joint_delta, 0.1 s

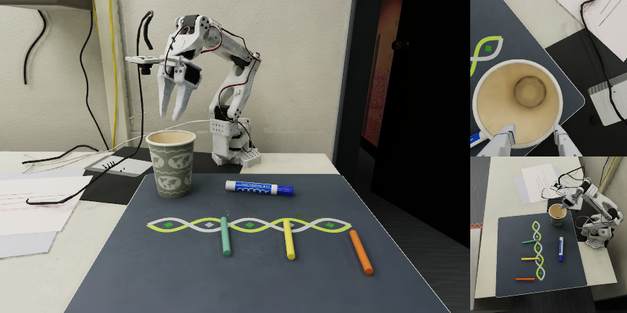R joints 30 -39 17 87 97, 147 -81 140, 37 -19 -91, -44 -90 1, 22. Camera 662 124 266, -92 -17 -35, -19 98 1

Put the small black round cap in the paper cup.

R590558460538451501
